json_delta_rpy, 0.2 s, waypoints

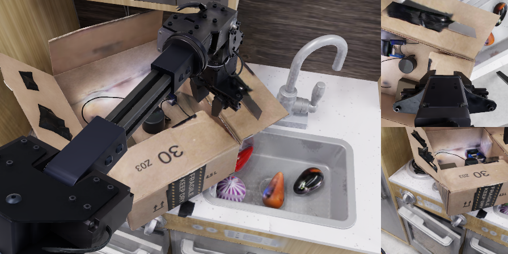R 403 -91 185, 12 4 -99, -48 -87 -10, 29. Camera 27 -161 624, 58 15 -80, 26 -97 0

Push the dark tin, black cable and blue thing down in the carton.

{"arm": {"position": {"x": 35.0, "y": 63.7, "z": -13.1}, "rotation": {"roll": 3.2, "pitch": 5.8, "yaw": -8.7}, "grip": 0.53}}
